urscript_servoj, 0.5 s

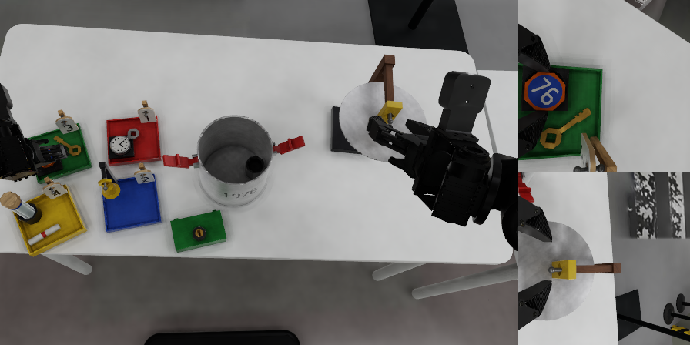R joints -40 -74 44 -125 -117 28 -58, 523 -286 301, 74 -2 -67, -8 -99 -7, 49. L joints -52 50 -70 -62 115 38 41, 553 415 36, 34 13 -93, 35 -94 0, 43. Camera 168 21 962, 36 -9 -93, -2 -100 8
servoj([-0.6964, -1.2996, 0.7630, -2.1829, -2.0347, 0.4830, -1.0168]) # right
rq_move(107) # right
servoj([-0.9063, 0.8653, -1.2133, -1.0831, 2.0051, 0.6668, 0.7236]) # left
rq_move(123) # left

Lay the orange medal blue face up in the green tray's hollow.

servoj([-0.6949, -1.2564, 0.7847, -2.1372, -1.9414, 0.5021, -1.0182]) # right
rq_move(110) # right
servoj([-0.9048, 0.8666, -1.2133, -1.0840, 2.0064, 0.6667, 0.7236]) # left
rq_move(255) # left
